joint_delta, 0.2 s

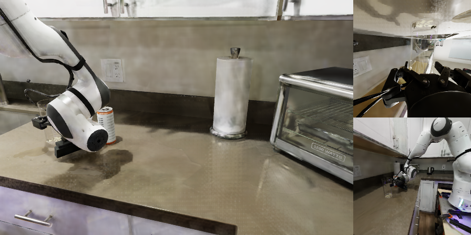R joints 6 26 -7 -130 107 94 -154, 563 230 109, 31 95 -4, -95 31 0, 88. Camera -1 -548 426, 84 39 -37, 42 -91 0

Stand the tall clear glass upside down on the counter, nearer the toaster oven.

R499506503506503500500500
